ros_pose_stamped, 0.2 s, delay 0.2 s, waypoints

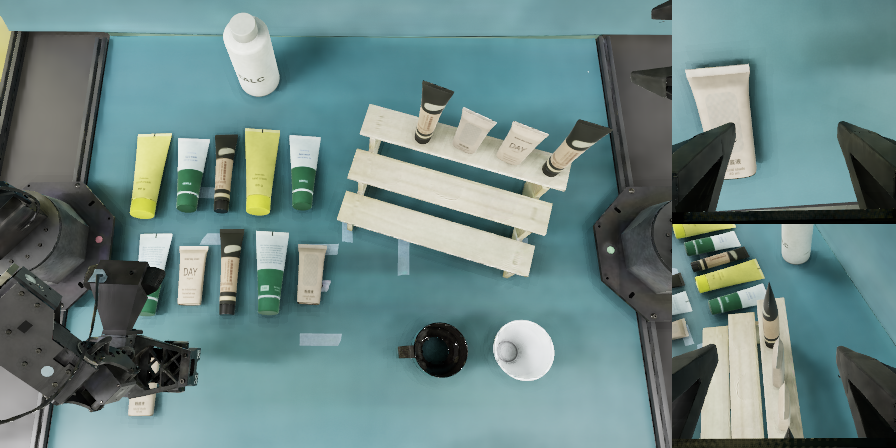R 90 -254 404, 33 80 -50, 92 -39 0, 62. L -172 257 78, 7 -3 -100, -3 -100 3, 55. Camera -173 -2 778, 27 3 -96, 2 -100 -3
right_pose: {position: {x: 0.0900, y: -0.2542, z: 0.4040}, orientation: {x: -0.723, y: -0.479, z: -0.414, w: 0.276}}
right_gripper: {position: 0.0624}
left_pose: {position: {x: -0.1722, y: 0.2571, z: 0.0782}, orientation: {x: 0.999, y: -0.013, z: 0.033, w: 0.014}}
left_gripper: {position: 0.0550}

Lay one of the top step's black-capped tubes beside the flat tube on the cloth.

right_pose: {position: {x: 0.0896, y: -0.2542, z: 0.4035}, orientation: {x: -0.723, y: -0.479, z: -0.414, w: 0.277}}
left_pose: {position: {x: -0.1340, y: 0.1982, z: 0.1084}, orientation: {x: 0.989, y: -0.031, z: 0.137, w: 0.040}}
left_gripper: {position: 0.0498}
